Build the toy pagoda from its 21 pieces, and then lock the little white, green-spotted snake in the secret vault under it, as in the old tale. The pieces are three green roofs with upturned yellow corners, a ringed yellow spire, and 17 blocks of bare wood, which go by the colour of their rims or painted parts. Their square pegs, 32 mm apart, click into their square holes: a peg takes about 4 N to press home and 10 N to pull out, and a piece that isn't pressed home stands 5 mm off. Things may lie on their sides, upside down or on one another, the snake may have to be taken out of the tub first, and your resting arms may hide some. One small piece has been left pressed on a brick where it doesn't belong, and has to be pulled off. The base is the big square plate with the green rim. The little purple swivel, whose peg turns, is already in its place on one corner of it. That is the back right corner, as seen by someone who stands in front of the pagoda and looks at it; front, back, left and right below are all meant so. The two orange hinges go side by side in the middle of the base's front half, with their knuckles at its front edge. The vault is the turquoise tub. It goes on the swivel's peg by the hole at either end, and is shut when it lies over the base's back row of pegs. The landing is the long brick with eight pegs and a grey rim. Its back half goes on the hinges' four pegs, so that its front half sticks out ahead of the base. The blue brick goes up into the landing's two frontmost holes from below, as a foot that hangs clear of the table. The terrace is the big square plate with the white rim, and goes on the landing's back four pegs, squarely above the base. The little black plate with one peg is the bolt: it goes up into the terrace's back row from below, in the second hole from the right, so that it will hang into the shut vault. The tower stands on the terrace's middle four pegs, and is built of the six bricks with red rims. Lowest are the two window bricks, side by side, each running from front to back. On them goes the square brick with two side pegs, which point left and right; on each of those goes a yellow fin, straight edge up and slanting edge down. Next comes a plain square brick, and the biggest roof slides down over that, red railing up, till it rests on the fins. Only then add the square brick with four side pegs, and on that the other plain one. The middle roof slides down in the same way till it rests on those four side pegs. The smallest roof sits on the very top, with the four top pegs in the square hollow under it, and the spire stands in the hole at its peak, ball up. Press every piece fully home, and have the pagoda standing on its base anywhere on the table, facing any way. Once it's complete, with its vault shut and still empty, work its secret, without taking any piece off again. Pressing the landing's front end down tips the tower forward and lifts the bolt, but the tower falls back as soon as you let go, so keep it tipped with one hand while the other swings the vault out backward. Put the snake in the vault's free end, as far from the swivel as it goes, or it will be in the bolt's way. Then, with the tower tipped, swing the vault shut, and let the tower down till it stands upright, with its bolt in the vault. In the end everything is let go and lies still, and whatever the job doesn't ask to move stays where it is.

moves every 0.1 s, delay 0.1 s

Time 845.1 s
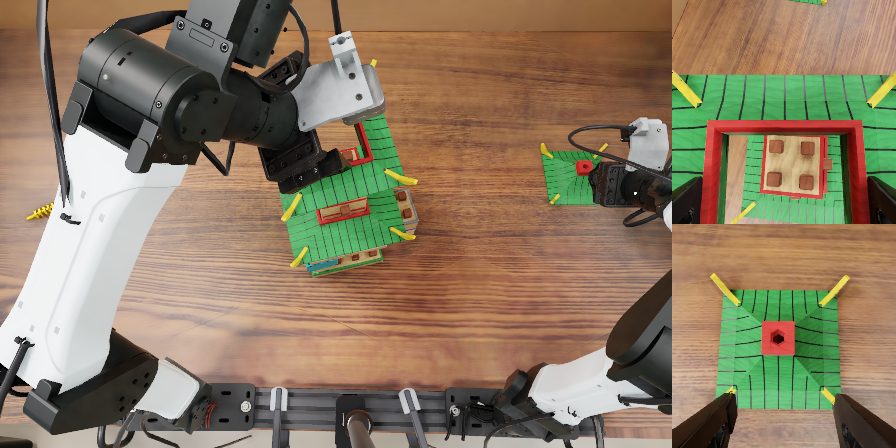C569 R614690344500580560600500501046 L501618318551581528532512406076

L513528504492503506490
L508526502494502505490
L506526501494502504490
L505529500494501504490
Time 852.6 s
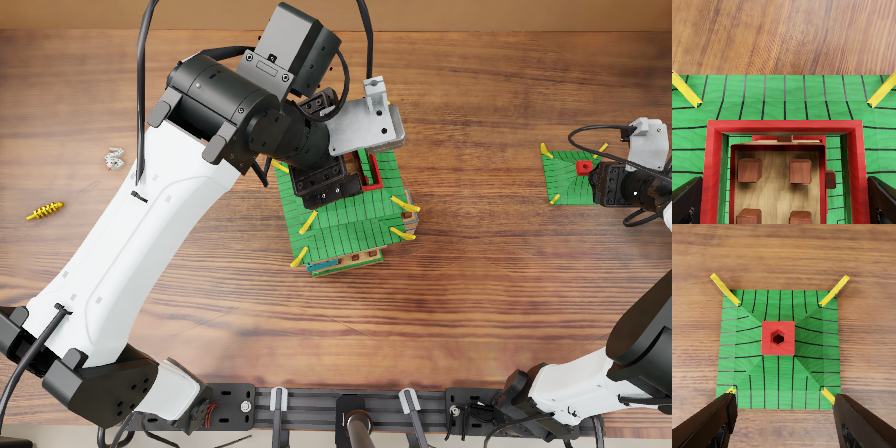C569 R614690344500580560600500501046 L504636320545587521528509404076

hold
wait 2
L500503500
L500505501
L499506501
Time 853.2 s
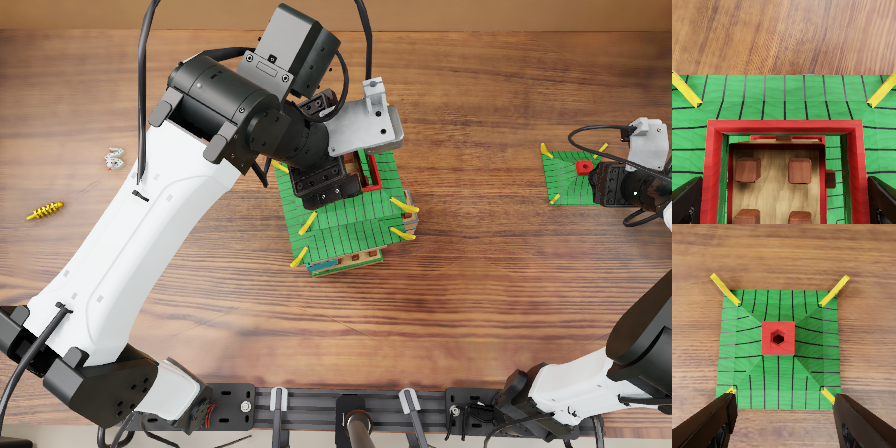C569 R614690344500580560600500501046 L504637320545587520528508404076

L499505501
L498503500
L498502501
L497501501
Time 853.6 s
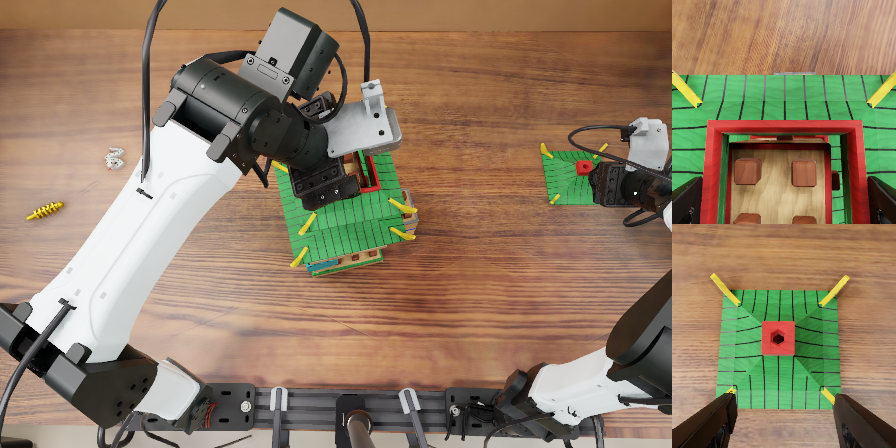C569 R614690344500580560600500501046 L504639320545587520528507404076

L496500502
L495500502
L495499502
L496500501
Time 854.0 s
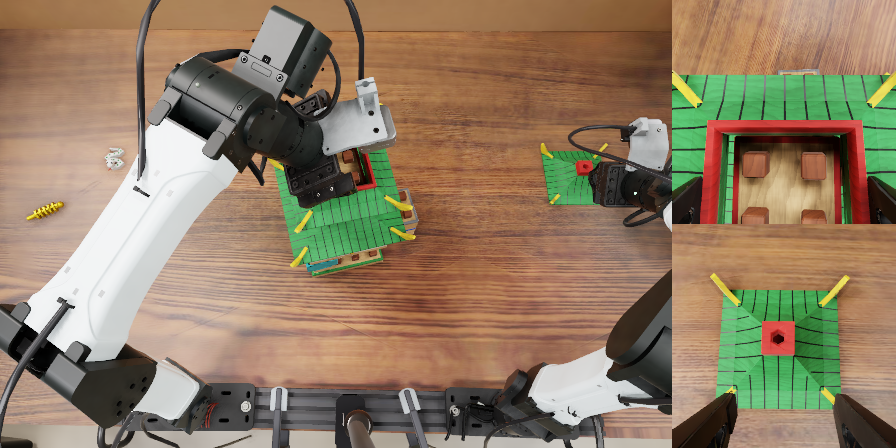C569 R614690344500580560600500501046 L503639321545587520528507404076

L495500502
L494501502
L493501503
L492502503
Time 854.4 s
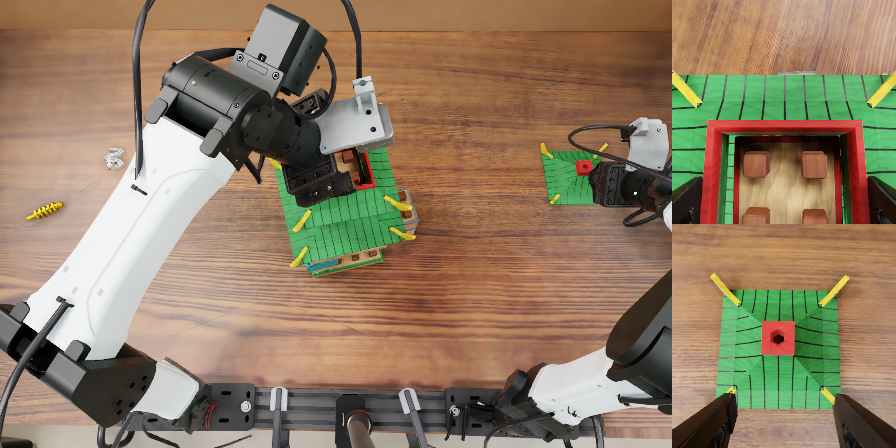C569 R614690344500580560600500501046 L502639321547586519527506404076

L492503503
L493504503
L493505502501498503490
L494506502500498501490
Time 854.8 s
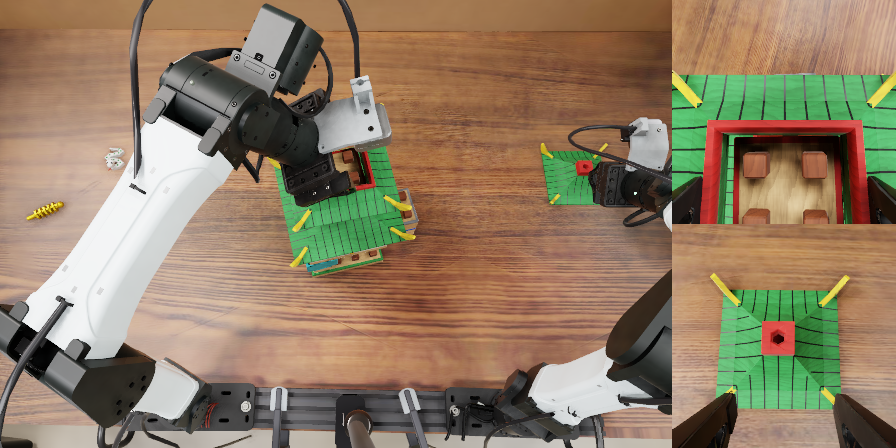C569 R614690344500580560600500501046 L502639321548586518527506404076

L494507502499498500490
L495508502497499498490
L496508501496499497490
L496508501496499496490
